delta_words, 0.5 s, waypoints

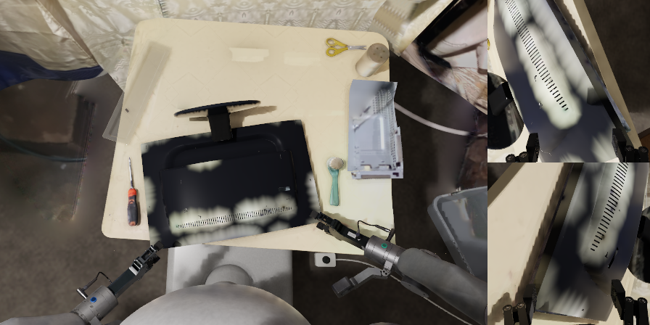R 214 875 24, -73 53 44, -41 -84 34, 70. L -209 853 -57, 58 54 62, -30 84 -45, 70. Camera 938, 1 98 20, 100 -1 0

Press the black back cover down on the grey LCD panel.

R right 0 tipaway 0 L left 23 up 13 away 68 tipaway 1 cw 1 tipleft 2
